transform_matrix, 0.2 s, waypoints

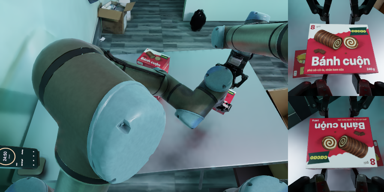R 484 -347 165, -34 25 -91, 59 81 0, 48. L 391 -279 165, 34 -25 -91, -59 -81 0, 48. Camera -111 8 884, 61 -1 -79, 0 -100 0
right matrix: -0.735 0.589 -0.337 0.484 0.534 0.808 0.248 -0.347 0.419 0.002 -0.908 0.165; gripper: 0.048
left matrix: 0.733 -0.589 0.340 0.391 -0.533 -0.808 -0.251 -0.279 0.423 0.003 -0.906 0.165; gripper: 0.048

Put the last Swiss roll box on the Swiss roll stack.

right matrix: -0.735 0.584 -0.345 0.491 0.529 0.812 0.246 -0.334 0.424 -0.002 -0.906 0.173; gripper: 0.049
left matrix: 0.734 -0.587 0.341 0.399 -0.532 -0.809 -0.249 -0.267 0.422 0.002 -0.906 0.173
